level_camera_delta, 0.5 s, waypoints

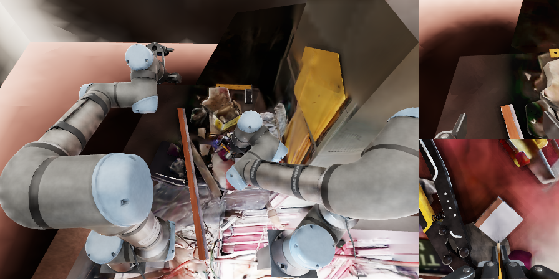R 105 928 472, -10 99 10, -73 0 -68, 6. L -187 709 706, 6 85 52, 100 -3 -7, 87. Camera 960, 0 86 51, 100 0 0

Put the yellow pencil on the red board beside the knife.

R493429490500500500494 L500500500500500500501
